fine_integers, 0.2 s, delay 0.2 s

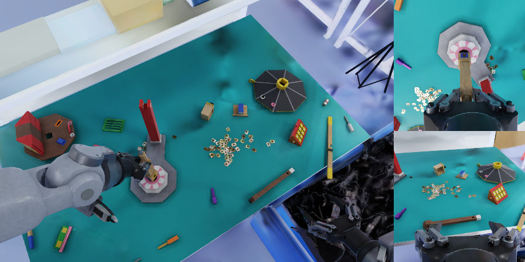R 295 -326 146, 78 22 -59, 27 -96 1, 90. L 453 120 172, 40 -29 -87, 59 81 0, 22. Camera 167 11 906, 45 -5 -89, -12 -99 0
29479,-32636,14631,-26742,-3817,-13633,8980,45260,12043,17226,8251,25074,-2136,2186

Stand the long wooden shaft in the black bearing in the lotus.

29479,-32636,14631,-26742,-3817,-13633,8980,45297,12139,16219,8220,25105,-2103,0
